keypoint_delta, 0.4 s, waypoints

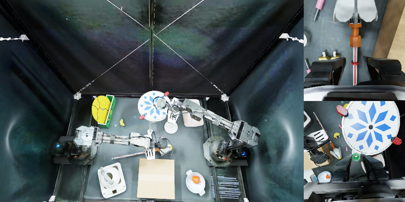R 105 980 373, -34 94 10, 28 0 96, 27. L -7 1160 200, 9 100 1, 17 -1 -99, 31. Camera 1250, 1 90 43, 100 -1 0

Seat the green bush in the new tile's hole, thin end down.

R460493551510501531497500479 L499489498505498495505499504
